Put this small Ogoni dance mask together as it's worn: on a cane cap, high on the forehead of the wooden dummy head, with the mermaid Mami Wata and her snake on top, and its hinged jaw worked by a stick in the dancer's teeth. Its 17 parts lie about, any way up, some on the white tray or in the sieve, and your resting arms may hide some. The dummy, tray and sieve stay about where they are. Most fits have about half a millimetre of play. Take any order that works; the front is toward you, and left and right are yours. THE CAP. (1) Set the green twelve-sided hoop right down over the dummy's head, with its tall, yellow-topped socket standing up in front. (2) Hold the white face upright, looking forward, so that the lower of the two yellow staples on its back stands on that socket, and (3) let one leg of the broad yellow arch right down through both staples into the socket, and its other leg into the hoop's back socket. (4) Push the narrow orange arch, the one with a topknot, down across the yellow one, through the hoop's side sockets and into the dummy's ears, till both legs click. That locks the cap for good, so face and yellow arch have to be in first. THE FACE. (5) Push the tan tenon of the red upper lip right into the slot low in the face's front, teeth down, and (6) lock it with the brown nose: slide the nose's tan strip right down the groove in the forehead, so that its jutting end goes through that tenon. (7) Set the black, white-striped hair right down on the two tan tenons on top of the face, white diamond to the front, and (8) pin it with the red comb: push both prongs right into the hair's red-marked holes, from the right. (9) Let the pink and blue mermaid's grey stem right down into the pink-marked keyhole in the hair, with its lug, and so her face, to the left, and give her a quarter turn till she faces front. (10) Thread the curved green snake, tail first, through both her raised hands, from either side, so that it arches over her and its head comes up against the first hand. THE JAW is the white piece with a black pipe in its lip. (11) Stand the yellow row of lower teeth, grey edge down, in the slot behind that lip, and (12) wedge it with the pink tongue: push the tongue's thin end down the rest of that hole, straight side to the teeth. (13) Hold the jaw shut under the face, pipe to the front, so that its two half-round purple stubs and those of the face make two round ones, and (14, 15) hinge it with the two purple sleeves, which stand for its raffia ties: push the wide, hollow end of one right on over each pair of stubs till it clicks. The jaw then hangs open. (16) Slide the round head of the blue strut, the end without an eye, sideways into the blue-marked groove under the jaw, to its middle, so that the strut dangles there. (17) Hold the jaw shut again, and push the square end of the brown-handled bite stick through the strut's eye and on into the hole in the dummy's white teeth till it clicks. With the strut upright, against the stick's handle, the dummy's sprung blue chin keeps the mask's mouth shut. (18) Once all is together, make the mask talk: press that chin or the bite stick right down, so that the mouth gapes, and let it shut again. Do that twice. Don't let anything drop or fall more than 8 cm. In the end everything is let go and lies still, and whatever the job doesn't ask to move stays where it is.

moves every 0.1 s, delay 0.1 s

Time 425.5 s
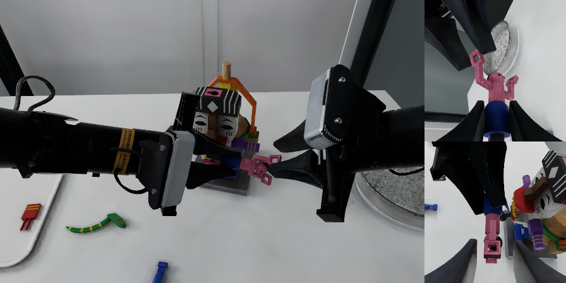C540 R522568314430560539528473592030 L508572320593533514474588460021

R496503501
R497502501
R497502501
R497502501
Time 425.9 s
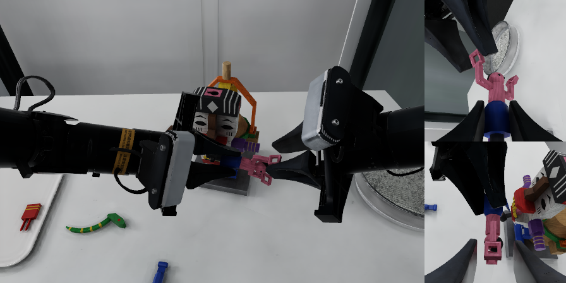C540 R521569314430560539528473592030 L508572320593533514474588460021

R497501500
hold
R499500500500500500471
R500500501500500500471
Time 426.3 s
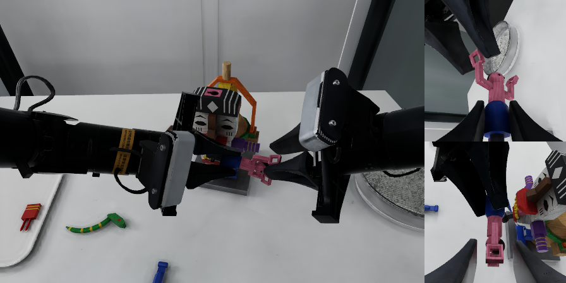C540 R521569314430560538527474593022 L508572320593533514475588460021

R500500501500500500486
R501500501500500500487
R501499501500500500487
R500499501500500500487
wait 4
L500500499500500500517
L499500499500500500517
L490497497500500500513
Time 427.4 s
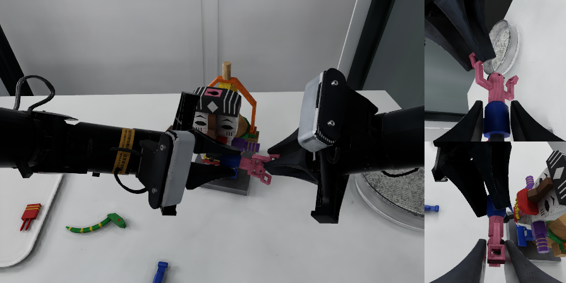C540 R520569314430560537527474593014 L508572320593534514474588460036

L481494495
L470493491498497500500
L463494489496493500500
L464505482492491501500
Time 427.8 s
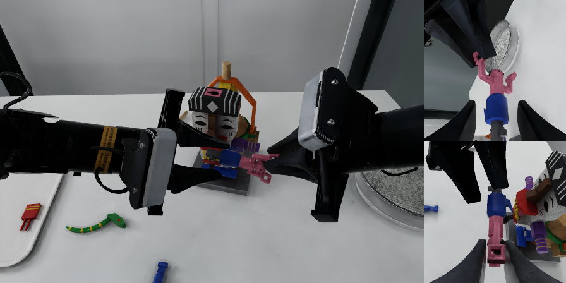C540 R520569314430560538527474593014 L502570319593533516475588459037

L468516477488489502500
L472521476487490502500
L473525478488489504500
L473528480489488505500
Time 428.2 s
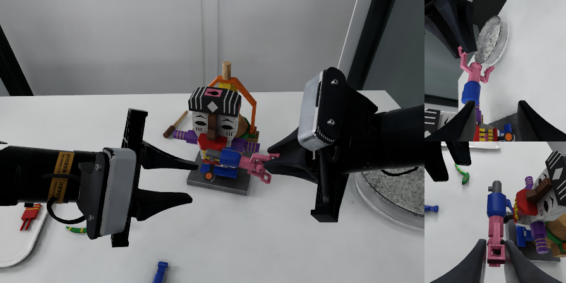C540 R520569314430560538527474593014 L492573310591537520478583448037

L474529480490488506500
R500501498494504503490 L475528483491488506500
R500503497487508505490 L476526485492489506500
R499504496482511506490 L483517492494492504500
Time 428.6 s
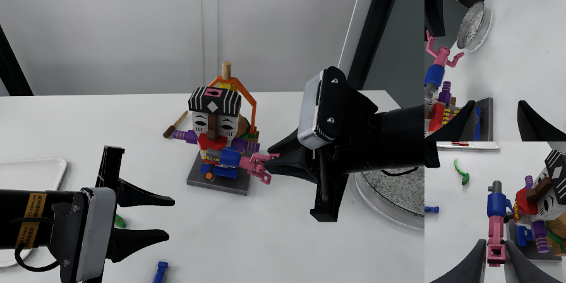C540 R520569314430561537531480593014 L484582301585546526479575437037

R497505495481512506490 L490510498496494502500
R495505494480511506490 L494505502498496501500
R494506493480511505490 L496504502499497501500
R493506494479512505490 L496503502
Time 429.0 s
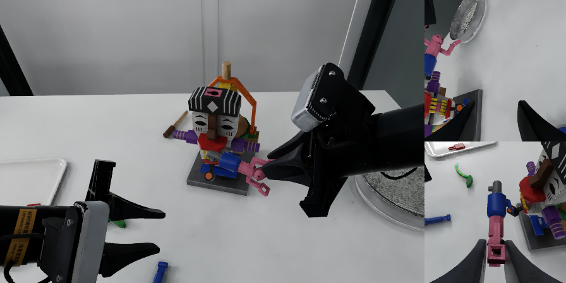C540 R519569312431563534543499590014 L483584300584547527480573435037

R492507493479511505490 L496503502
R491508492479512504490 L497503501
R490508492479511504490 L498502501
R489508491479511503490
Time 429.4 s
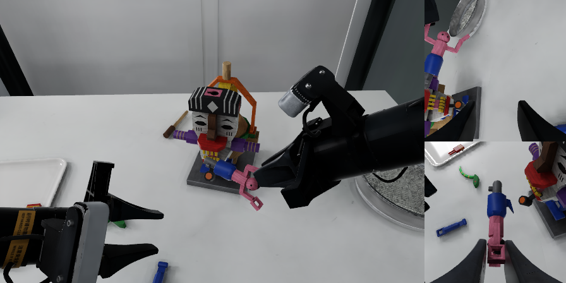C540 R516570310431567528555522581014 L482584300583548528481572434037

R488508492479512503490
R487508491479512503490
R486508490478512503490
R485508490479512503490
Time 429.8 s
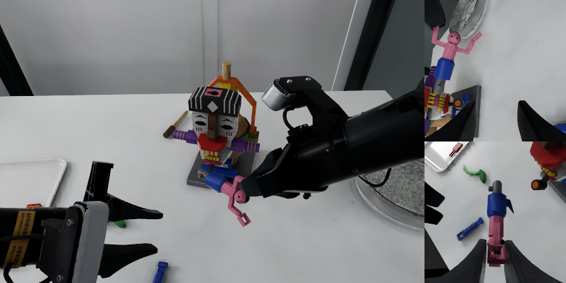C540 R510571307432571521565544562014 L482584300583548529481572434037

R485508490479511503490
R484507490479511502490
R484507490479512502490
R484507490480512502490
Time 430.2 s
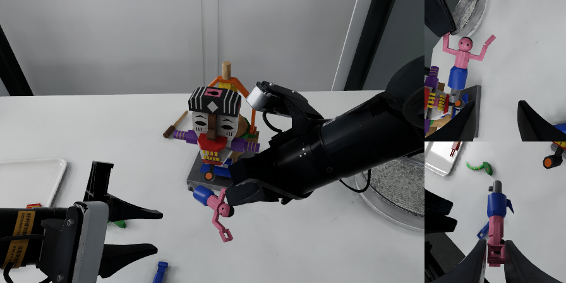C540 R504572305433573513570558541014 L482584300583548529481572434037

R484507490480512502490
R485507490481512502490
R487506491483511501490
R491505493487509501490
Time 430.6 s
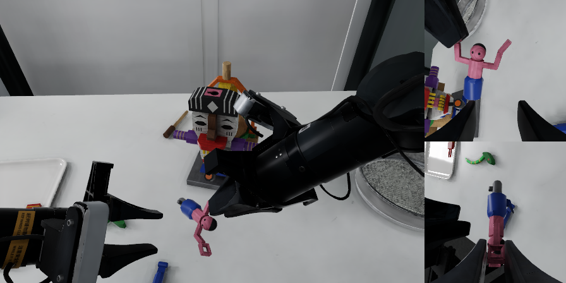C540 R500573303432573507573566520014 L482584300583548529481572434037

R492504495488508501490
R493504495488508501490
R492503495487509501490
R494502496491506501490
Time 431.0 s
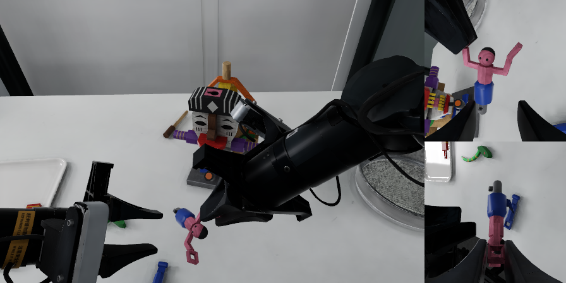C540 R497573302432573504574568502014 L482584300583548529481572434037

R494502496489508501490
R494503495487511501490
R495502496489509501490
R497502498494505500490
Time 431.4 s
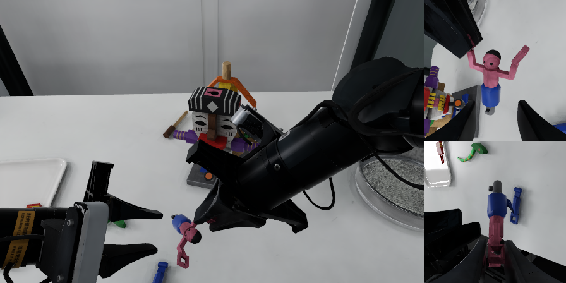C540 R495574301432573503573567486014 L482584300583548529481572434037

R498501499
hold
hold
hold
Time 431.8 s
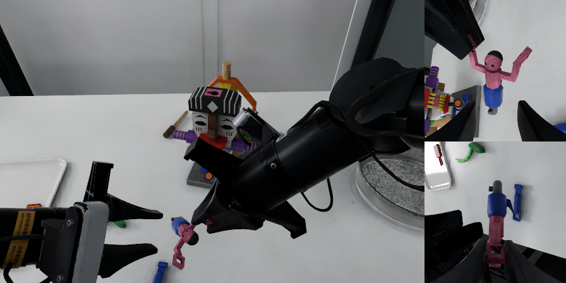C540 R495574301432573502572567481014 L482584300583548529481572434037

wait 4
L507503504
L513506507
L514507508
L514506509
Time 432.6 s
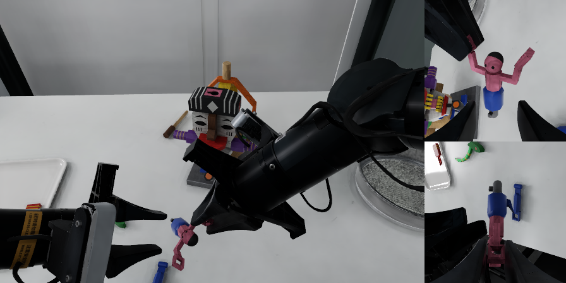C540 R495574301432574502572567482014 L483586301583548529481572433037

L513504508
L513504506
L512503506
L511503505
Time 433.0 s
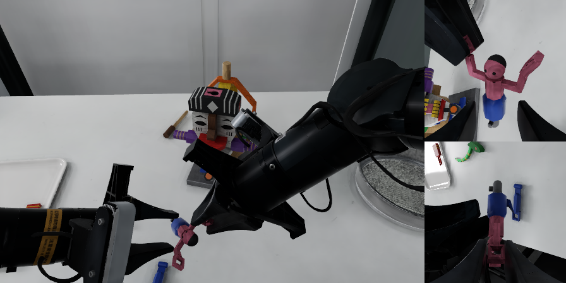C540 R495574301432574502572567482014 L487588303582548529481572433037

L510502505
L509502504
L509502504
L507501504
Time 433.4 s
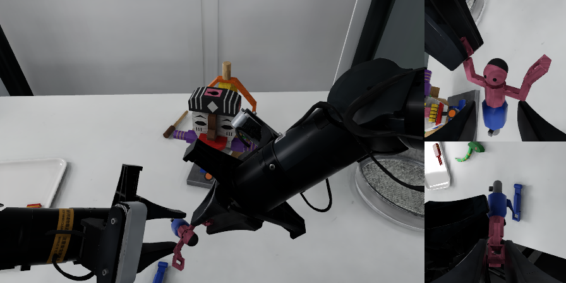C540 R495574301432574502572567482014 L489589304582549529481572433037

L505500503
L504499502
L504499501
L504499501
L504499501
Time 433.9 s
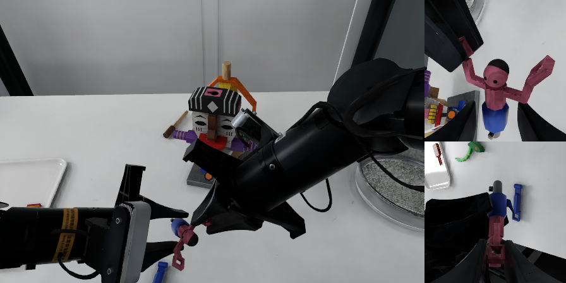C540 R495574301432574502572567482014 L489590304582549529481572433037

L503499501
hold
L501500500500501499463
L500501500500501500463
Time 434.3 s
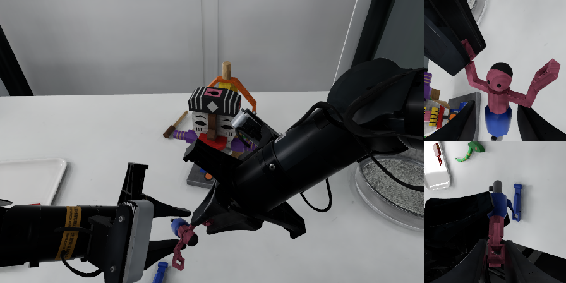C540 R495574301432574502572567482014 L490589305583548529481572434030

L500500500500501499478
L500499500500501499478
L501499499500501499478
hold
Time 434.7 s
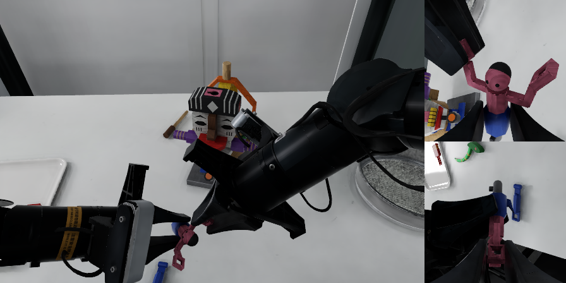C540 R495574301432574502572567482014 L490590305583548529481572433023

hold
hold
hold
R500500500500499500517 L497499510500496500490
R500500500500499500517 L494499520499492500490
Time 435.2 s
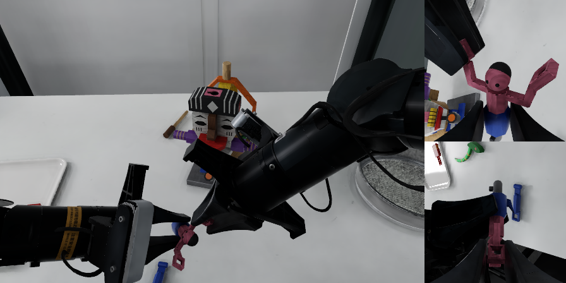C540 R495574301432574502572567482015 L490590305583548528481572433023

R500500500500500500513 L490499533498486500490
L486500542497482500490
L487502532497485500490
L486502533497485500490
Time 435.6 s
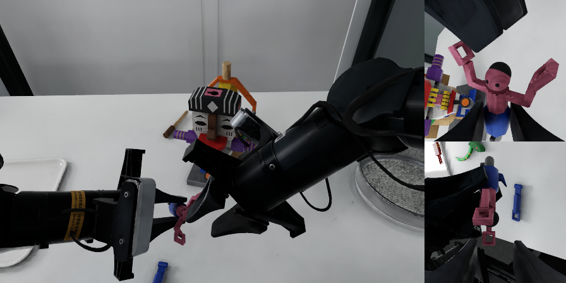C540 R495574301432574502572567483029 L488589314580547537489572432023

L485501537496484500490
L483500544496482499490
L481499546496481498490
L480499545496481498490
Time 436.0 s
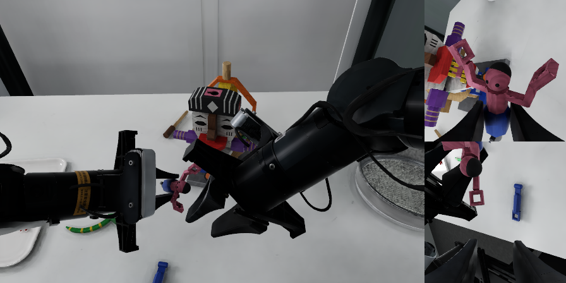C540 R495574301432574502572567482029 L485589325574548548500571429023

L480499545496481498490
L485500531496486498490
L484499530496486497490
L482498534496484497490
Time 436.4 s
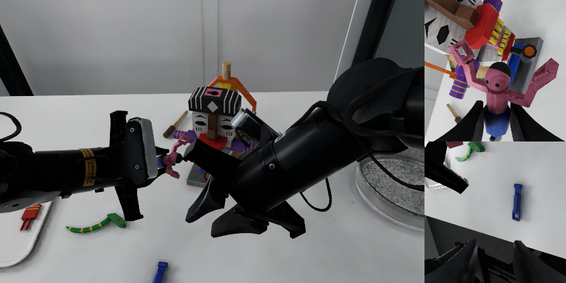C540 R495574301432574502572567482029 L480588339566547559515569429023

L479496540496482496490
R505495499 L476495541496480495490
R510490499 L474494540495480494490
R511487498 L477494534496482494490
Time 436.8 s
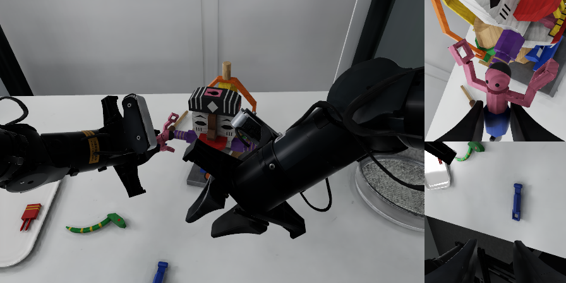C540 R495574301433574501572566481029 L475586352556545569531566432023

R513483500504500500500 L474492532495481493490
R513480502508500500500 L471490531494479491490
R510484502508500500500 L477492522495483493490
R506487505512500499500 L475491514494483491490
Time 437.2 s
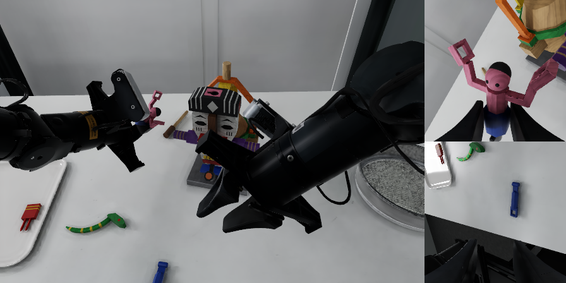C540 R499569300433574504572567485029 L467582362546544578548561437023

R503489508517500497500 L473488510493481490490
R498492512522499496500 L468484501492479488490
R494495514523499496500 L466478493492478486490
R491500516522498496500 L468477480491479486490
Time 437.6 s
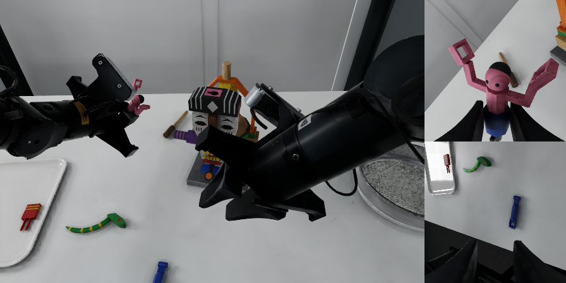C540 R498567302435574517575566499029 L459578364534544583566551445023

R489502517522497496500 L470481470490481486490
R491502514517497497500 L477490471490486489490
R490507514515497496500 L481493468491488489490
R488510514515496495500 L483494463490489488490
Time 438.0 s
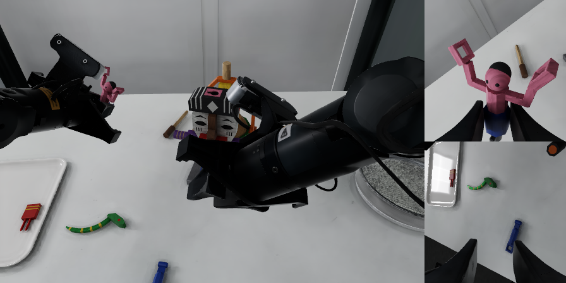C540 R494568305436572528577563513029 L452571357526547584580539454023

R487511514515496495500 L484493462490490488490
R486513514516495496500 L487494459490491488490
R484514514516495496500 L490495455490493487490
R485514513515494496500 L493497457491495488490
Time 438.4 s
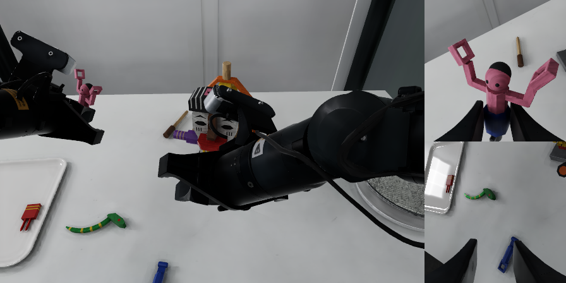C540 R490573308438570535578557525029 L448567347523550584588526461023

R483515513516494495500 L499497456490497487490
R482517513517493495500 L503497454490499486490
R483516512515493496500 L505498458490500488490
R482518512516493496500 L510498458490503487490
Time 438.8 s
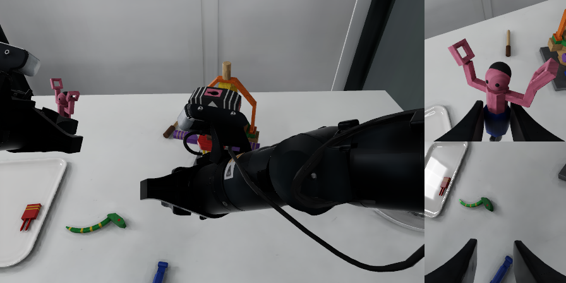C540 R485579311439568541579548539029 L448564334527553581592510463023

R480519512517492496500 L515497456490505486490
R483516510514493497500 L515498462492505488490
R482518509515492496500 L520498463492508487490
R480521509517491496500 L524496462491509486490
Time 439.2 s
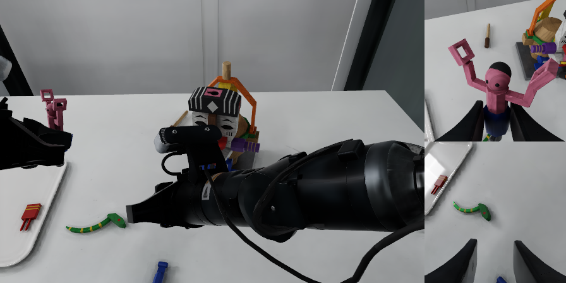C540 R478588314439564546577536552029 L452561321538554575591493459023

R484515507514493498500 L520497470493508489490
R482516507515492498500 L519498473494508490490
R480520508517491497500 L519498475494508491490
R477523508519489497500 L515499480495507493490
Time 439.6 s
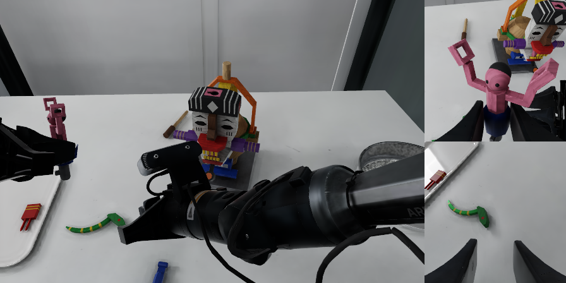C540 R474595316437560549574527562029 L457559314548553570587482454023

R477520507519489498500 L510501486496505496490
R481510506516491500500 L506502491498503498490
R483505505515492502500 L505501493498502498490
R484503504514493502500 L504501493498502498490
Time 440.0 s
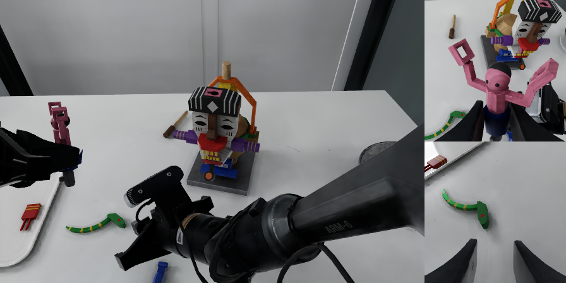C540 R469606318434554552567512573029 L459558312552553567585478452023

R485503504513493502500 L504501493
R487502503511494502500 L504502494
R490498502508495502500 L502502496
R491497502509495503500 L501501498
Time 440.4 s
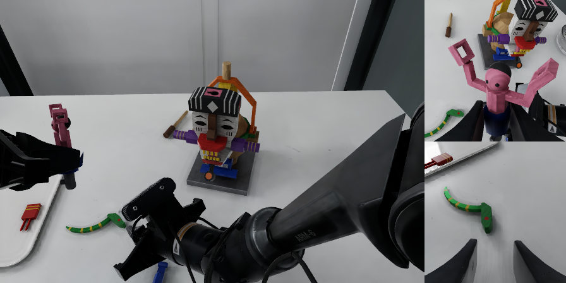C540 R466610318431550553563506577029 L459559311553553566584476451023

R490497502510495503500
R490498502511494503500
R491498502511494503500
R491497501510495503500
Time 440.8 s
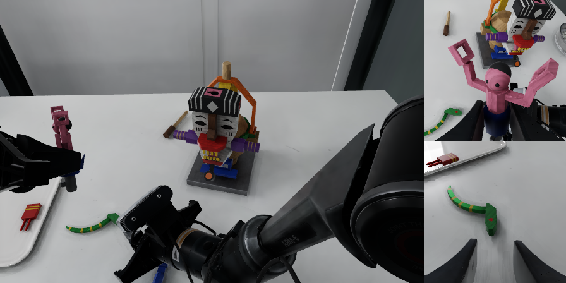C540 R464613318427544553559500581029 L460559310554553565584475451023

R493495501507496503500
R495493501505498503500
R496492501503498503500
R496492501503499502500
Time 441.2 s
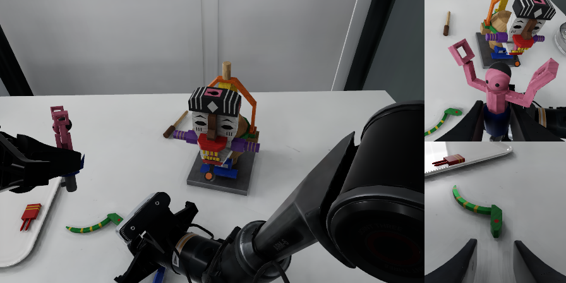C540 R464613318426542552557497582029 L460559310554553565584475451023

R497493501503499502500
R497493502503499502500
R498494502
R498496501
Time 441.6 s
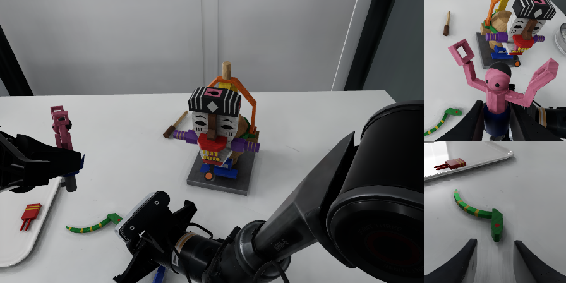C540 R463612318425540553556497583029 L460559310554553565584475451023

R499498501
hold
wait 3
R495503506499501500500
R490506511500502500500
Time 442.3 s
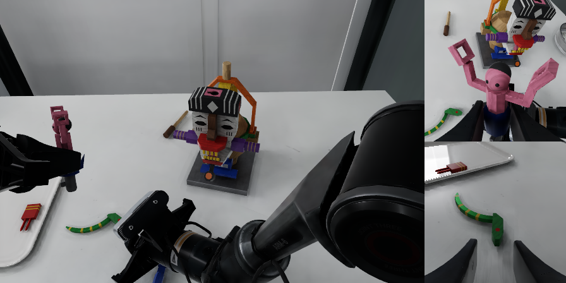C540 R462611318424539553556496583029 L460559310554553565584475451023

R489508511
R491509509499502498500
R493509508498502498500
R494508507498502498500
